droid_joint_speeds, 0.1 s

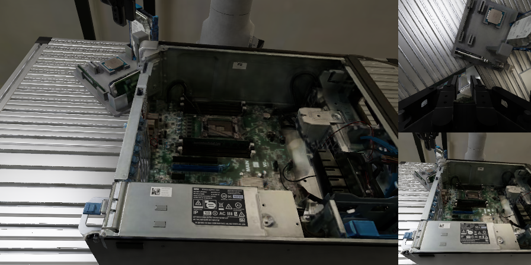R joints 11 -34 -24 -160 -20 126 49, 332 -83 242, -2 -5 -100, -100 2 2, 20. Camera 722 256 465, -64 -27 -72, -46 88 8

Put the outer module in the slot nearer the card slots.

[-0.17, 0.14, -0.15, 0.07, -0.14, 0.06, 0.06, 0.77]
